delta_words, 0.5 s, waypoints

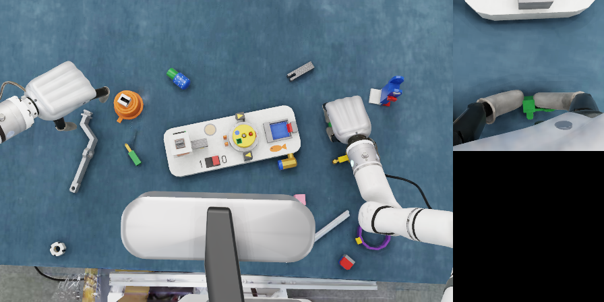R 245 1111 235, -27 96 3, -15 -7 99, 10, tips 0 98 118, -16 108 148, -14 79 81, -30 80 71, -46 83 61. L -273 899 216, 21 96 -21, 72 -1 69, 64, tips 3 78 137, 18 137 150, 18 80 82, 34 81 71, 54 79 71. Camera 1120, 0 99 15, 100 0 0

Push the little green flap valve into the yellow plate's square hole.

R left 10 up 43 near 5 tipaway 0 close 10t500500500i500500500l500500500 L right 19 up 2 near 6 tipnear 8 ccw 6 tipright 5 close 24t498508493i502487498
